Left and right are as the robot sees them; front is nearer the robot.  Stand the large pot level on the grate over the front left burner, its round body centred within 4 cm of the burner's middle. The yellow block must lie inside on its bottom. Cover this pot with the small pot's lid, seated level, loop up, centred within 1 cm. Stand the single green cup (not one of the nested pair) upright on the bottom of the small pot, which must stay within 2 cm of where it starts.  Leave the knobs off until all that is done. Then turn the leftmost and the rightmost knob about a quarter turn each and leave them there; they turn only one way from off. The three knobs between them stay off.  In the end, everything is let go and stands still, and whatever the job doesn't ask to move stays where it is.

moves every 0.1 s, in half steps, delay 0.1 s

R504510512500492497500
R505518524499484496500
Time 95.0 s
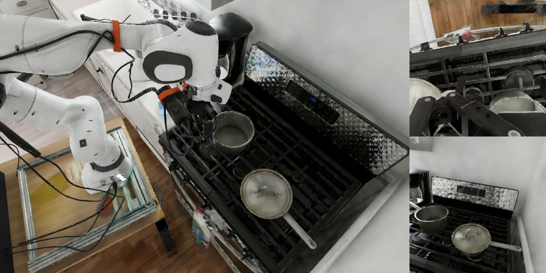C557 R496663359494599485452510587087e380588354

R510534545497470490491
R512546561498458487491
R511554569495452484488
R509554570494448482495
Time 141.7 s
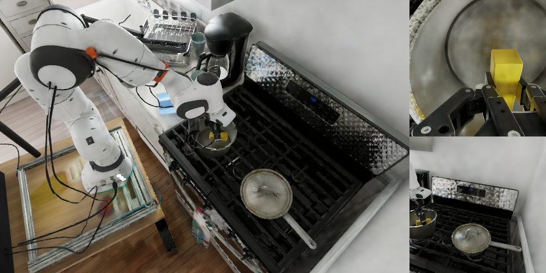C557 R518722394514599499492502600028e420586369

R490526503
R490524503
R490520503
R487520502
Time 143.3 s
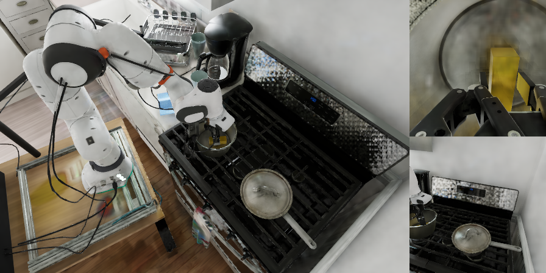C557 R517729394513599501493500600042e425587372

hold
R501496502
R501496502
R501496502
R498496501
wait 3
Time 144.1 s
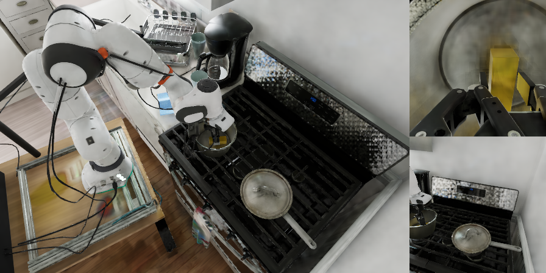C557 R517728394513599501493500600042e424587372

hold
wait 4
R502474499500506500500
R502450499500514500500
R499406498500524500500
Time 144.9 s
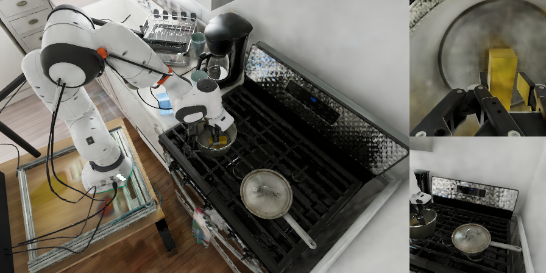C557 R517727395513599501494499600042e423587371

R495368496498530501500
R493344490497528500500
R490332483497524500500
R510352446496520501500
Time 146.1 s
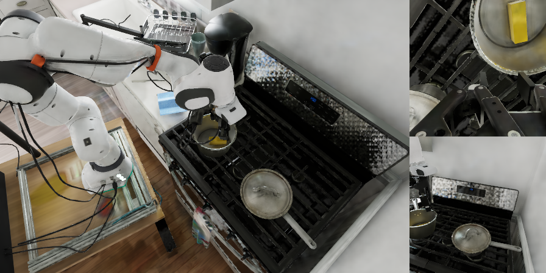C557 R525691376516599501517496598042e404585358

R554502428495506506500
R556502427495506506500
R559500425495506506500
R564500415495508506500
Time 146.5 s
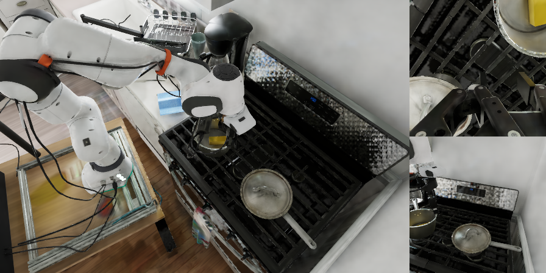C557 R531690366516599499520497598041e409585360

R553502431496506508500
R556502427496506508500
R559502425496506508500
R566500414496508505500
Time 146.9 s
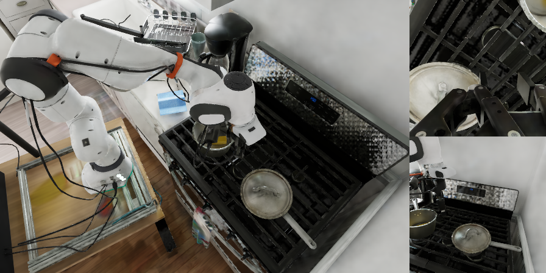C557 R538689357515599499523497597041e414585361

R555502430495506506500
R557504426495506506500
R559504425496506508500
R564502418496506508500
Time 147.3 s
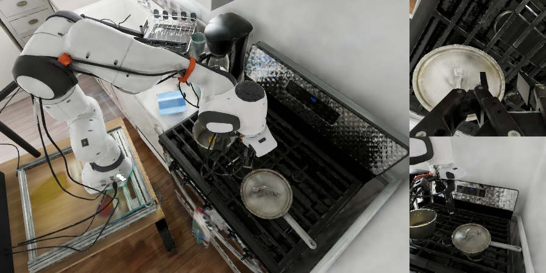C557 R544688347516599498526497597041e421586362

R556504427495506506500
R551504435495504506500
R546506444495504506500
R542506449498504507500
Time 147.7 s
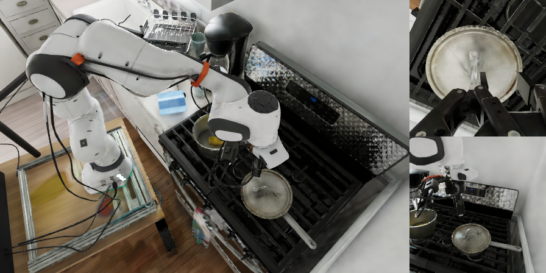C557 R550688338515599498528498596041e428588364

R537506453498504507500
R532506456498502507500
R529506461496502505500
R528506467496502505500
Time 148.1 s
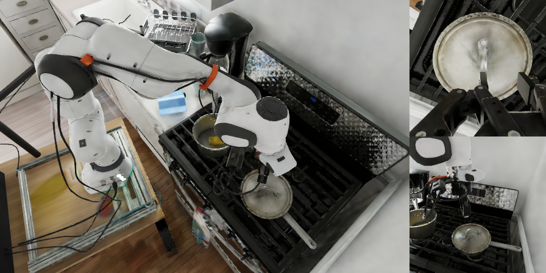C557 R554687334515599498530498595041e432590364

R525506469498502507500
R523506471498502507500
R523506471498502507500
R520508473496502505500
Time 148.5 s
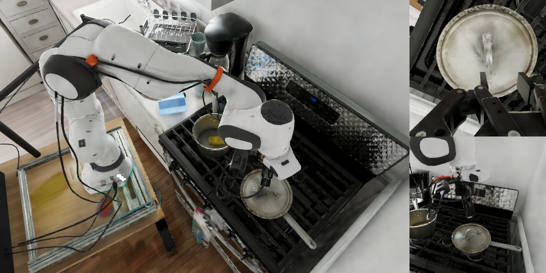C557 R556687331515599498530498595041e434591364

R516508478496502505500
R513508483498500507500
R512508486498500507500
R511508487498500507500
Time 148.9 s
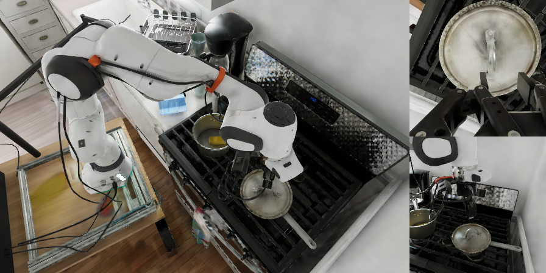C557 R557687329515599497531498595041e436591365

R511508487496500505500
R511508487
R507506490
R504504495
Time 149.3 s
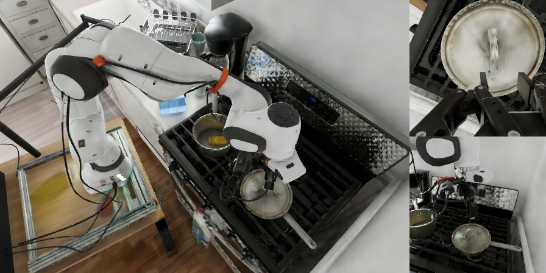C557 R558688328513599496531499595041e438592365

hold
hold
R497496502
R497496502
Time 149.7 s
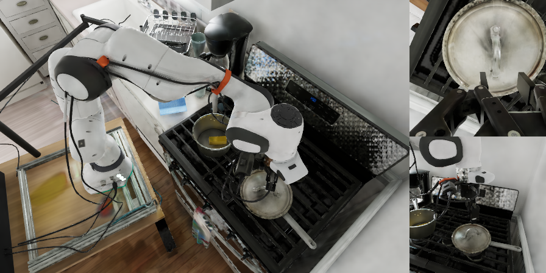C557 R559688327512599495531501595041e439593365

R497498502
R497498502
R497498502
R497498502
R497498502
R497498502
R497498502
R497498502
R495500504
R497500502
R497502502
R497502502
R497502502
hold
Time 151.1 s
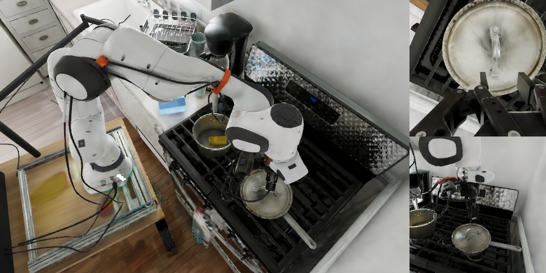C557 R558688327512599496531500595041e439593365

hold
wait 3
R506514501
R507528500
R514550499
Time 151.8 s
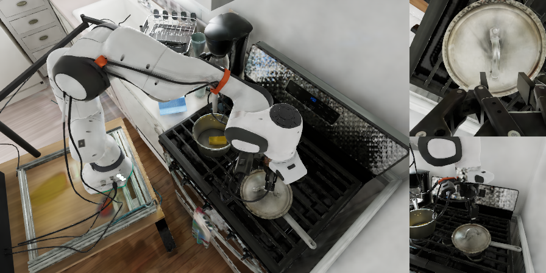C557 R558688328512599496531500595041e439592365

R522564496
R525564494
R527562490
R526554488
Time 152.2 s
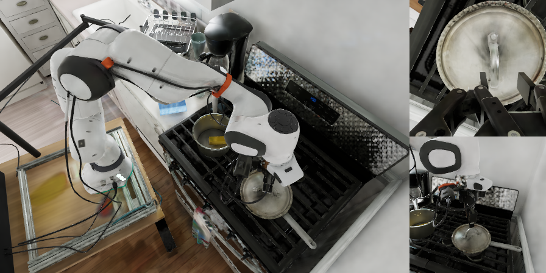C557 R558694329511599497531499595041e441593366

R524544485
R521538485498502497492
R519534486498502497492
R521530487498500497494
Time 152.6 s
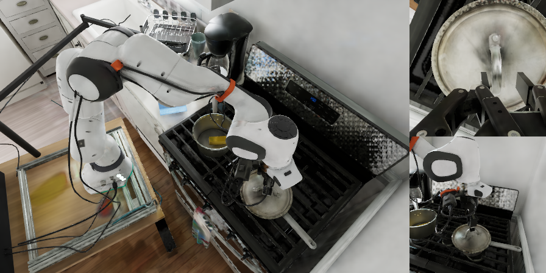C557 R559701329511599497531500595036e444595367

R519524489
R519524489
R519524489
R516520488499502496488
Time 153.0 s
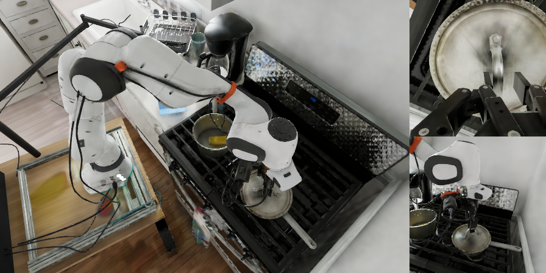C557 R559703329511599496531500595033e445596367

R513516488499502496488
R512514489499500498469
R510512490499500498478
R511510492499500498479
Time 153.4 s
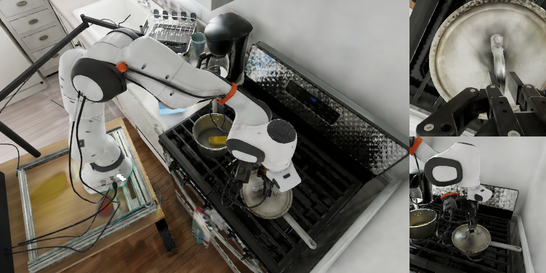C557 R559704328511599497531500595016e446596367

R511510492499500498487
R511510492499500498487
R511510492499500498487
R511510492
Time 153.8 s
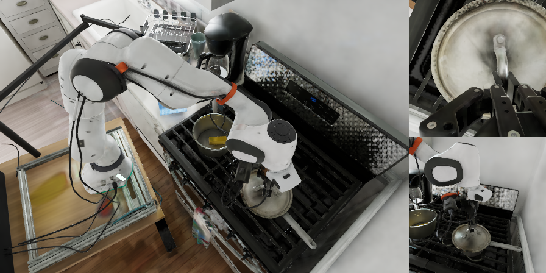C557 R559704328511599497531500595013e446596367

R511510492
R510510493
R510510493
R510510493
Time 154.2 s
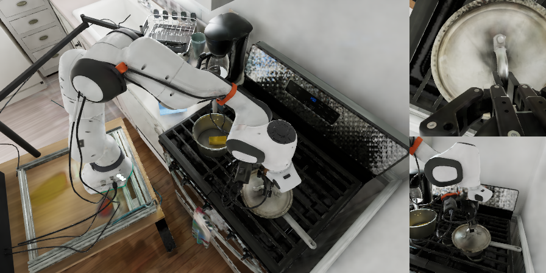C557 R559704328512599497531499595013e446596367

R510510493
R508486494
R506460495499498498490
R494424512499494498490
R479388528497490500490
R457394554498486501490
R441412571500486503490
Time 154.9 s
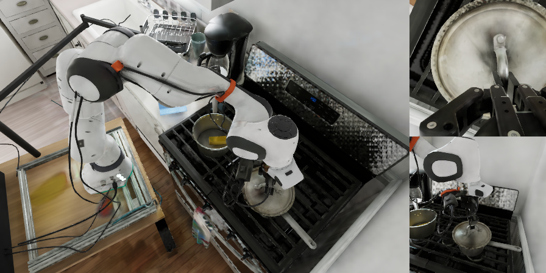C557 R560698330513599497527500596013e443595366

R428442581500488503490
R420468584498490504490
R416480584498490504490
R417482583498490504490
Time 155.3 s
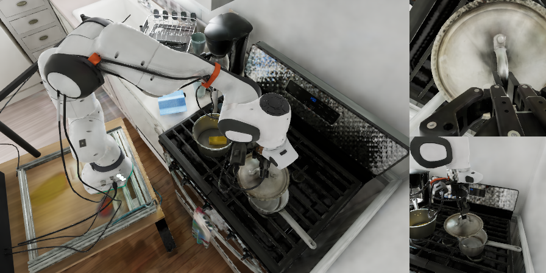C557 R553691341512599498519500598013e433590366

R437482556498494501490
R439478555498494501490
R440478557497494500490
R433478567497492500490
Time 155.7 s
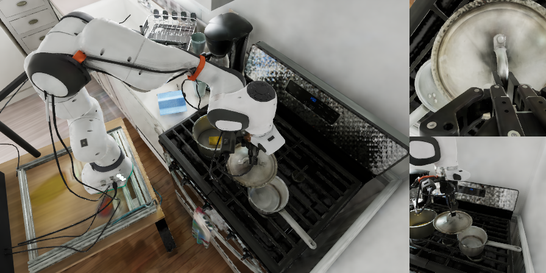C557 R545691352510599499513499599013e425587365

R446480552
R444480556497496500490
R441480555496494498490
R435480567496492498490
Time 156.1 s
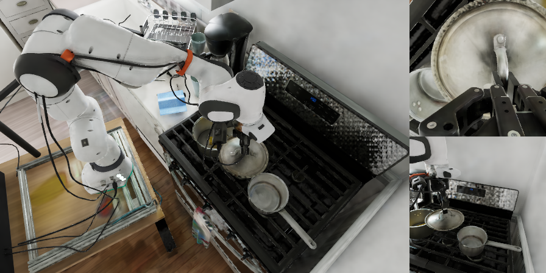C557 R538690361509600500508500600013e419586363

R448480551
R446478552499496498490
R445478553499494498490
R437480563497492500490
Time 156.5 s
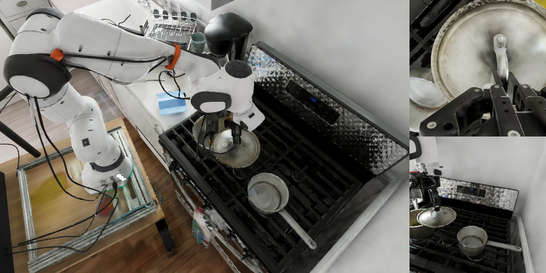C557 R532690371509600500502500600013e413585362

R448482548496496498490
R445486550496496498490
R442488553497496500490
R440492557497494500490
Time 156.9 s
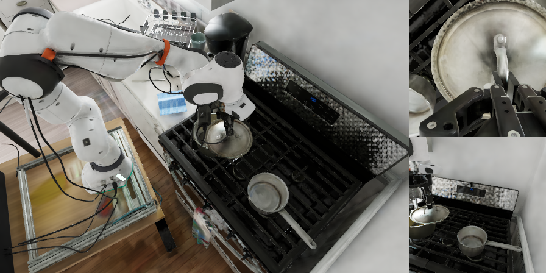C557 R525690380508600501497499600013e408584361

R450490544
R459498535
R466502525
R471506521
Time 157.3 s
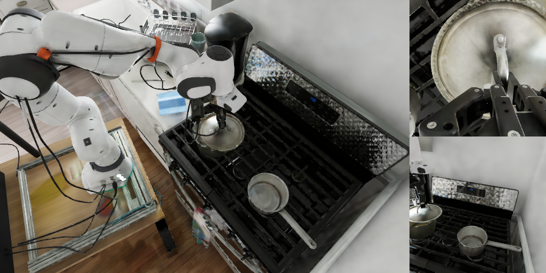C557 R518692388507600501493499600013e404584361

R477506519496502495490
R483504517496502495490
R485500513496502495490
R488498511496502495490
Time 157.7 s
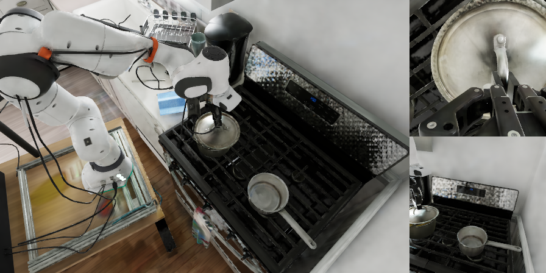C557 R515695392506600501493500600013e404584361

R490496510498504494490
R490496510498504494490
R490494510498504494490
R493492508498504494490
